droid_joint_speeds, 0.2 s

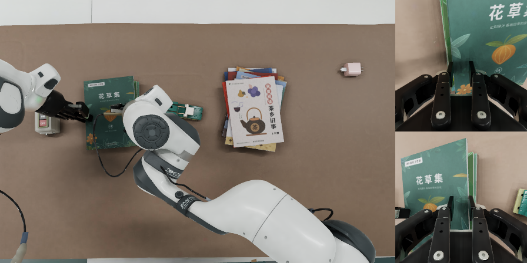R joints 32 52 17 -65 -21 144 57, 625 215 76, 35 35 -87, 3 -93 -36, 26. L joints -4 23 4 -102 -24 110 15, 591 366 59, -19 -36 -91, 3 -93 37, 26. Camera 455 11 861, 11 0 -99, -1 -100 0

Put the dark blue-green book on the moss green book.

[0.00, -0.01, -0.02, -0.02, -0.02, 0.02, 0.02, 0.70, 0.00, -0.01, 0.01, -0.02, 0.00, 0.03, -0.01, 0.70]
